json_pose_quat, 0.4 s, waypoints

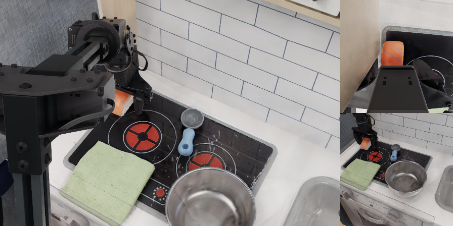R 363 186 29, 6 3 -100, 12 -99 -2, 56. Camera 2 -130 616, 51 32 -80, 53 -85 0
{"arm": {"position": [0.363, 0.186, 0.029], "rotation": [0.012, -0.998, -0.062, -0.032], "gripper": 0.056}}

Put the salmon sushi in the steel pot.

{"arm": {"position": [0.362, 0.187, 0.028], "rotation": [0.015, -0.997, -0.062, -0.030], "gripper": 0.016}}
